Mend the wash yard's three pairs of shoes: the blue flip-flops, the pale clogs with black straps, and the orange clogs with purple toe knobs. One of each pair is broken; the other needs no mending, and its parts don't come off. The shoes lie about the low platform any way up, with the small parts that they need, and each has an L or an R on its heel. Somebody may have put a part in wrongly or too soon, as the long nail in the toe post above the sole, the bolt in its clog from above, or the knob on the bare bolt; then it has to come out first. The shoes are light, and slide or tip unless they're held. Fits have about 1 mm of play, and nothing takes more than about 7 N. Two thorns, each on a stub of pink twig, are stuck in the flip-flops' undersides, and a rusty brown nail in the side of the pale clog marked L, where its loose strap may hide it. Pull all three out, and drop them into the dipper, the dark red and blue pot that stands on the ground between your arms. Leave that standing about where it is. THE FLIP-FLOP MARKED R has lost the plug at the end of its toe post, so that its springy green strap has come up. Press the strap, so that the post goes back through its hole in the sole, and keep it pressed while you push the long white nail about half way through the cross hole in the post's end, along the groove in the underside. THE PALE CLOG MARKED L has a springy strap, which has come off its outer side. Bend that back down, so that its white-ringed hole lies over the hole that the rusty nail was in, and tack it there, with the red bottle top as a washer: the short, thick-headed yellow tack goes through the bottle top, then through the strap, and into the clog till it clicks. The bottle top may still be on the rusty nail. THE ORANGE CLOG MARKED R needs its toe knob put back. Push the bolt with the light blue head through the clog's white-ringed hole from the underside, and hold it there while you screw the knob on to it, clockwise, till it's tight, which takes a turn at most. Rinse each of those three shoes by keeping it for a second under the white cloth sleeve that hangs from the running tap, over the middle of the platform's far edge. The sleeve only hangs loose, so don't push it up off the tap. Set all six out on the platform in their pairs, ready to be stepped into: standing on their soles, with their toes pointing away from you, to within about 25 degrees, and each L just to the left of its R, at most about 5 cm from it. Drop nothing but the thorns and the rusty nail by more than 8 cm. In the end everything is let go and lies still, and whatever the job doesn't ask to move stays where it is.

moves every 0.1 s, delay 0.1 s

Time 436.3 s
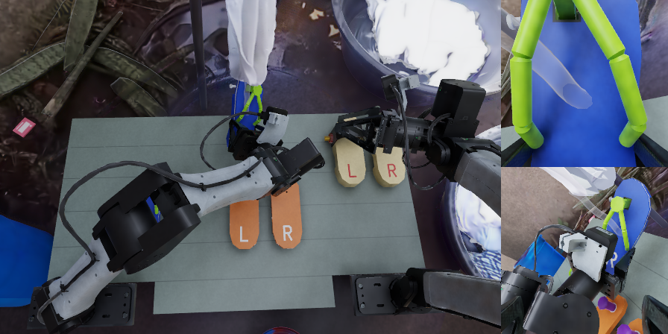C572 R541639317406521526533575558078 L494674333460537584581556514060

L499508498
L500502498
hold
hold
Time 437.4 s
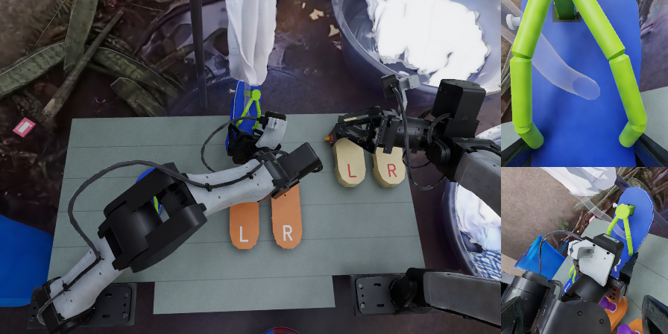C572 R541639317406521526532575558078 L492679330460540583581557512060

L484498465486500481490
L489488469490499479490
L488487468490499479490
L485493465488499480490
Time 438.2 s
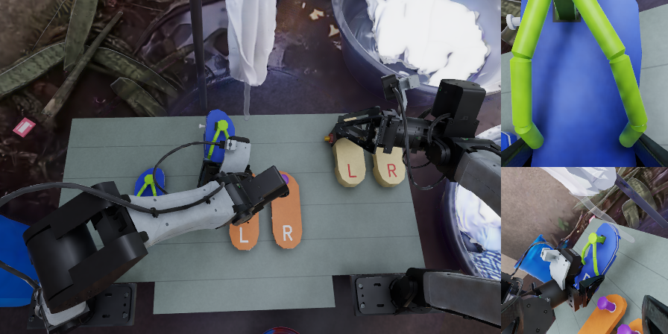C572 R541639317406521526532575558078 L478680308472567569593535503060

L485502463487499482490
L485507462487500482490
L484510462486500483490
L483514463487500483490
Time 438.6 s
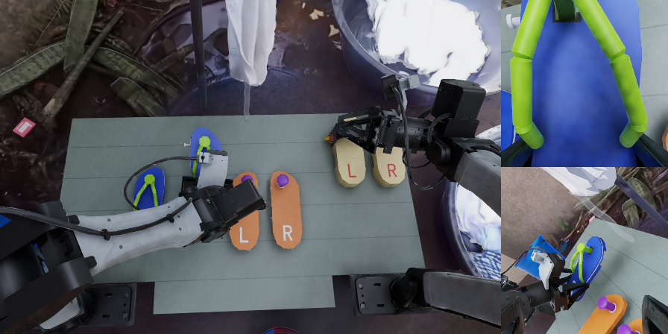C572 R541639317406521526532575558078 L471681297481577560597522502060

L483517465487500483490
L482520465487499485490
L483523470489499488490
L485524476491500491490
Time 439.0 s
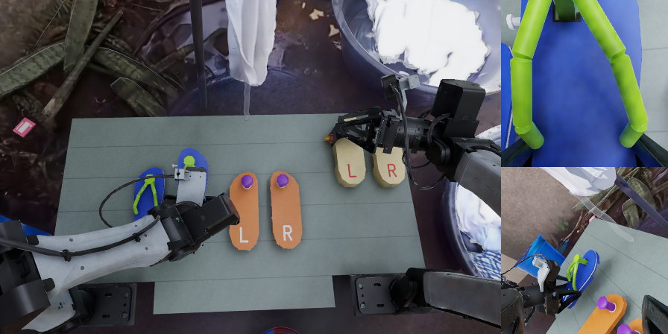C572 R541639317406521526532575558078 L465687287491584553600509501060

L486523480493500494490
L488519483494500495490
L491515487495500496490
L496514491496500496490
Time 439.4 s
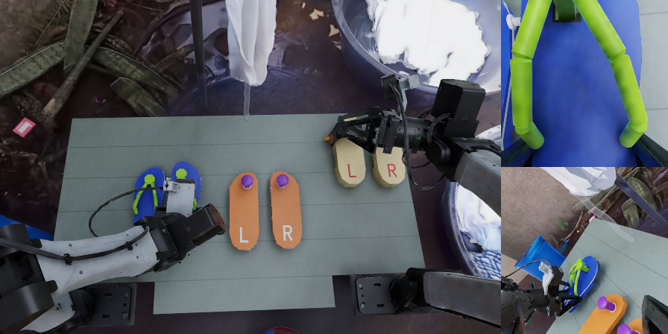C572 R541639317406521526532575558078 L461693283494586550600506501060

L500513494497500495490
L500514495497500496490
L497516494496500498490
L496514494496501498490
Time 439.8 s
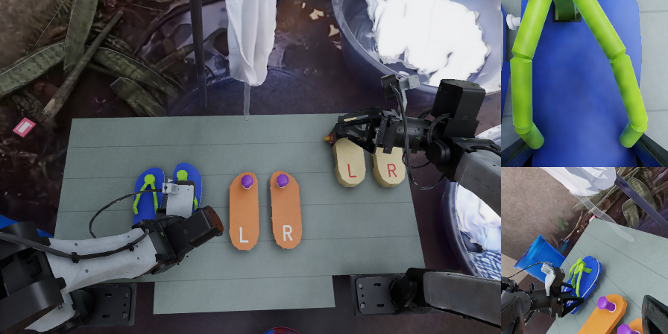C572 R541639317406521526532575558078 L462695283498585552600502502060

L497514494496501499490
L497514494495501499490
L497514494495501500490
L498510494496501499490
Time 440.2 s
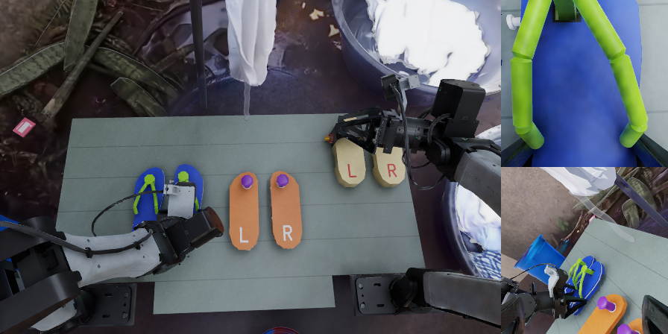C572 R541639317406521526532575558078 L462698283498586552600501502060

L498508494496501499490
L498506495496501499490
L497506495496501499490
L497506494496501499490
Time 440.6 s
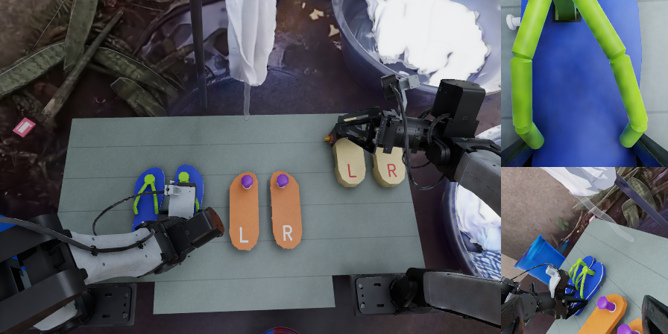C572 R541639317406521526532575558078 L462698283498586552600501502060

L498506494496501499490
L497505495497501499490
L498504497
L498502498
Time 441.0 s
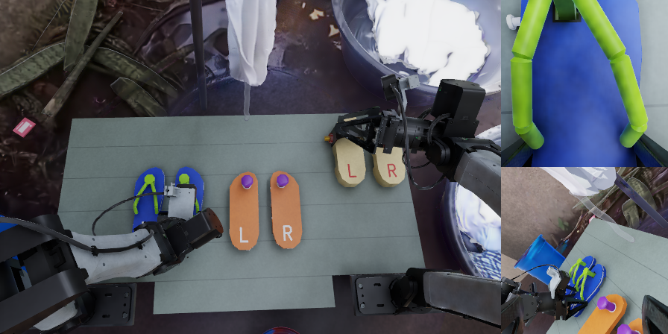C572 R541639317406521526532575558078 L462699282500587550600500501060

L498501499
L498501499
L498501499
L498501499
L498501499
L498501499
L499501499
L499501499
L501497500
L503493501500500498490
L506491503501500497514
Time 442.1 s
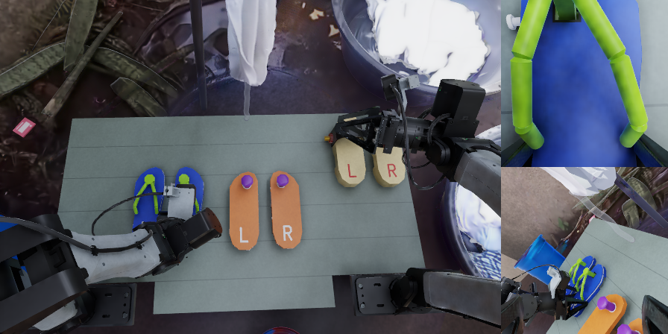C572 R541639317406521526532575558078 L462699282500587549600499501060

L508489504502500497510
L508490504502500497520
L510489506503500497511
L512485504505500497506
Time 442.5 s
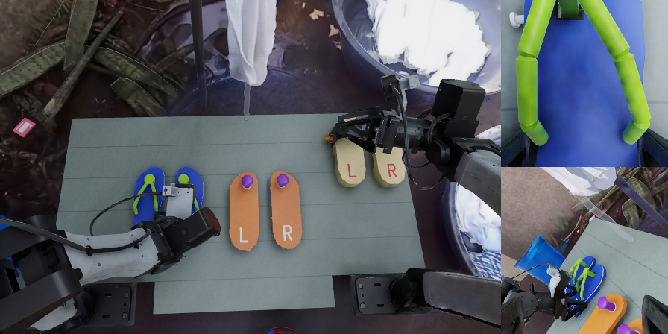C572 R541639317406521526532575558078 L462699282500588548600500501080

L515480503506500496500
L519469499506499494500
L522460496506498493500
L524450492506499492500
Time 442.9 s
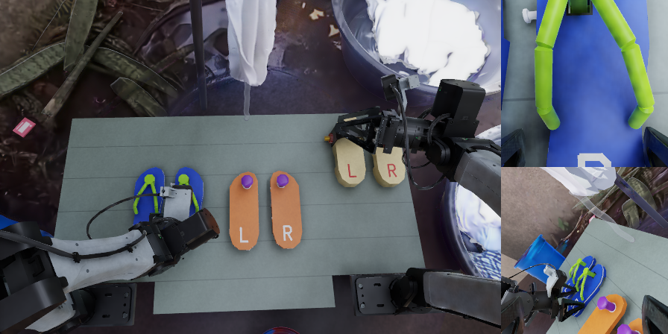C572 R541639317406521526532575558078 L460695278498589546600502501080

L524444490507500491500
L519439494507499491500
L515435500506498492500
L513450504506498493500
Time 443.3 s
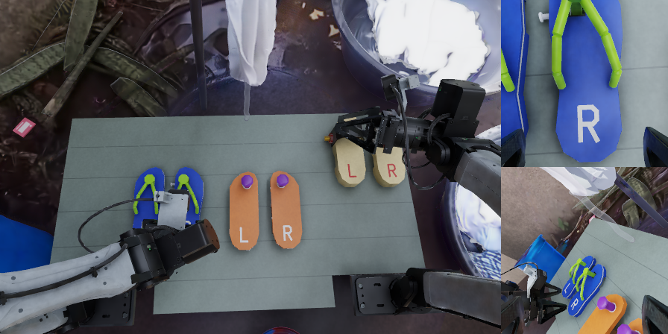C572 R541639317406521526532575558078 L461680274498589545600502500080

L513466504506499494500
L508479502505499498500
L506482501504499499500
L508480503505499498500
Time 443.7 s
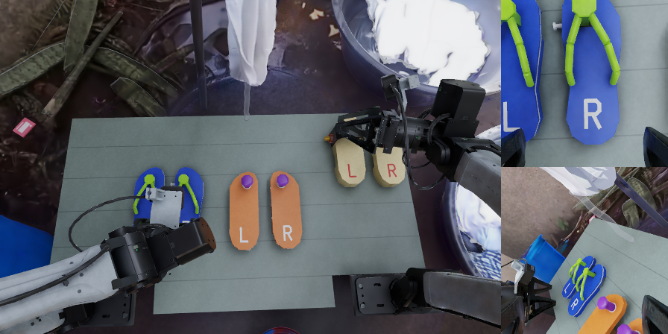C572 R541639317406521526532575558078 L459675273497589545600503501080

L510480504505500497500
L512482505506500496500
L514483505506500495500
L513484505506500495500
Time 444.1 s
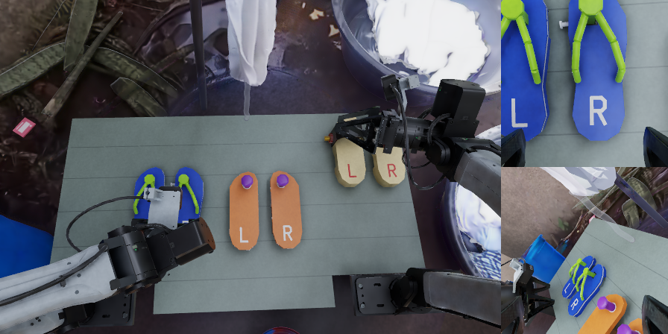C572 R541639317406521526532575558078 L459674273496589544600504501080

L513484505506500495500
L513484505506500495500
L510487505505500496500
L506492503503499498500
L503496501
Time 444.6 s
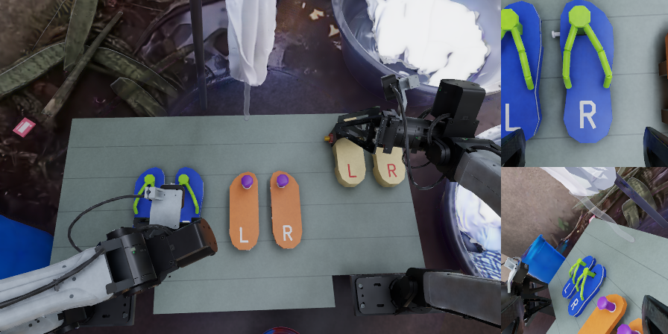C572 R541639317406521526532575558078 L462671274499588548600500501080

L501498500
hold
hold
hold
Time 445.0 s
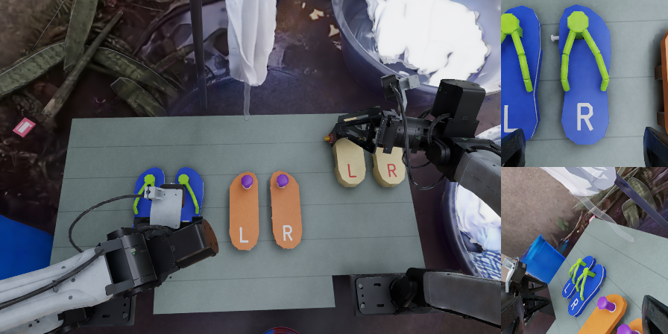C572 R541639317406521526532575558078 L462670274499587549600500502080

hold
hold
hold
hold
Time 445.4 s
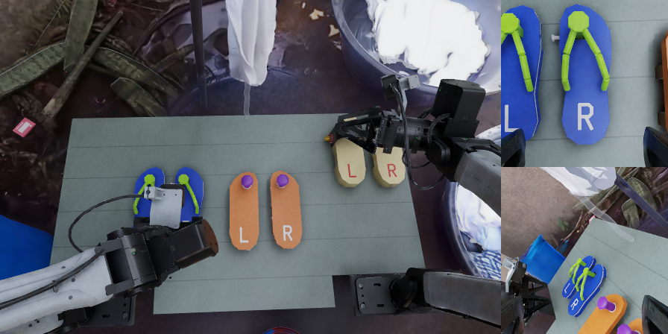C572 R541639317406521526532575558078 L462670274499587549600500502080

hold
hold
hold
hold
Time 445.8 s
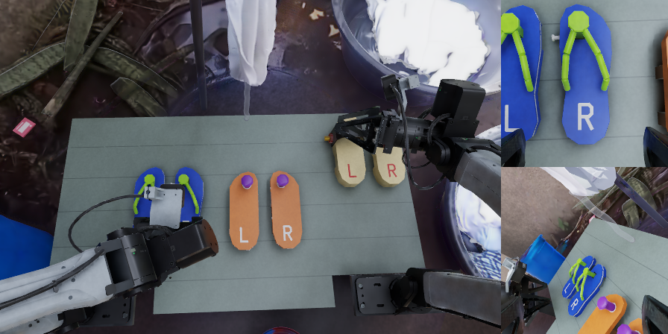C572 R541639317406521526532575558078 L462670274499587549600500502080

hold
hold
hold
hold
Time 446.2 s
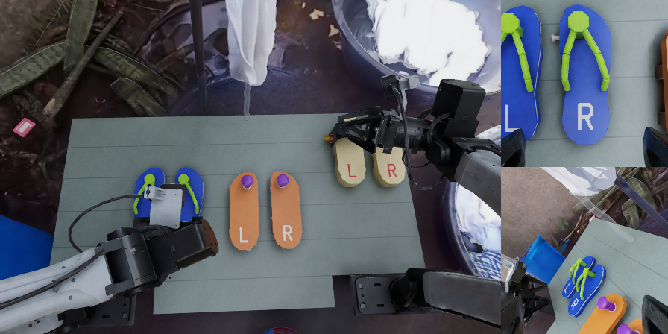C572 R541639317406521526532575558078 L462670274499587549600500502080

done
